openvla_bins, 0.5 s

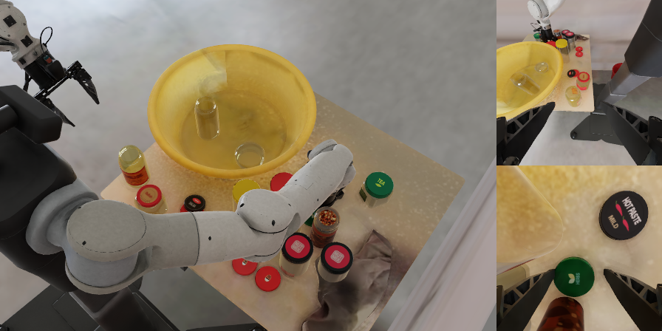R 186 128 1368, -7 51 86, 88 -38 29, 81. L -411 -136 1222, 54 73 43, -59 69 -42, 81. Camera 1248, 0 -52 -85

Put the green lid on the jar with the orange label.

133 126 130 130 132 124 255 128 128 128 128 128 128 255
